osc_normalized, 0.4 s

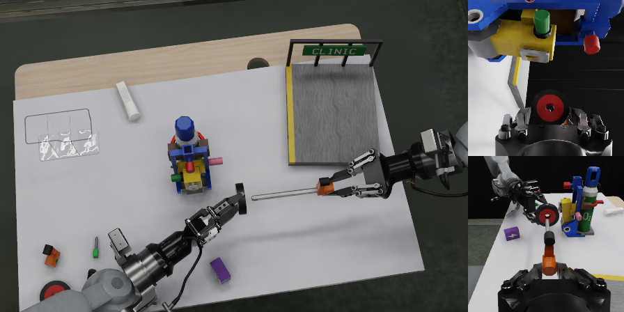R 444 -198 109, 0 86 -50, 100 0 0, 21. L 443 -28 109, 49 -87 0, 1 0 100, 60. Camera 107 29 1270, 35 -5 -94, -14 -99 0

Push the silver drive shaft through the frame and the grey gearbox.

[0.000, 0.001, -0.003, 0.000, 0.000, 0.000, 1.00, -0.009, -0.041, -0.030, -0.028, 0.014, 0.000, 0.58]
